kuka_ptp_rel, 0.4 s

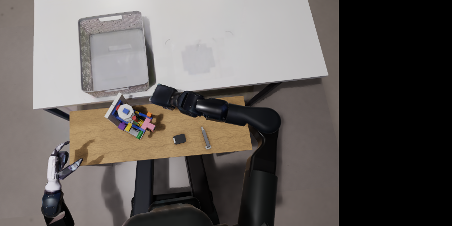R joints -73 -34 73 -3 -17 11 31, 460 -22 116, -26 27 -93, 55 83 9, 29, tips -55 89 160, -59 138 172, -48 91 112, -66 101 104, -85 106 97. L joints 12 28 22 -16 -26 -6 -24, 322 307 183, 40 -91 8, 85 40 34, 66, tips -5 81 164, -6 166 169, 13 109 112, 26 107 111, 47 108 113. Camera 208 -24 1061, 22 -3 -97, -16 -99 -1

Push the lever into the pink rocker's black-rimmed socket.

R: PTP_REL {A1 6.00, A2 -5.25, A3 4.33, A4 -9.29, A5 -15.55, A6 3.93, A7 -2.10}
R: GRIP(34.8)
L: GRIP(71.6)
